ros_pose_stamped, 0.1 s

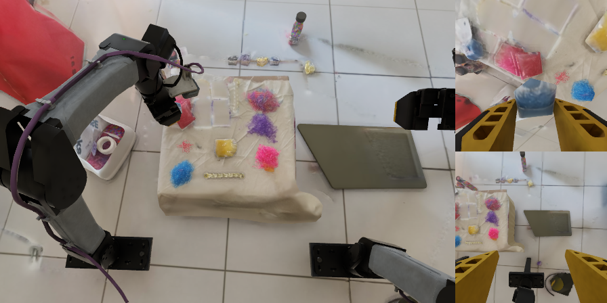R 270 -346 540, 45 3 -89, 2 -100 -3, 93. L 366 179 326, 3 -7 -100, -85 -53 1, 46. Camera 47 6 962, 31 1 -95, 3 -100 0
right_pose: {position: {x: 0.2703, y: -0.3464, z: 0.5398}, orientation: {x: -0.973, y: -0.009, z: -0.230, w: 0.015}}
right_gripper: {position: 0.0930}
left_pose: {position: {x: 0.3658, y: 0.1793, z: 0.3261}, orientation: {x: 0.873, y: -0.486, z: 0.031, w: 0.020}}
left_gripper: {position: 0.0464}

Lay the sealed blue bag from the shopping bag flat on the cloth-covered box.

right_pose: {position: {x: 0.2702, y: -0.3464, z: 0.5400}, orientation: {x: -0.973, y: -0.009, z: -0.231, w: 0.015}}
left_pose: {position: {x: 0.3720, y: 0.1383, z: 0.3110}, orientation: {x: 0.902, y: -0.432, z: 0.018, w: 0.011}}
left_gripper: {position: 0.0015}
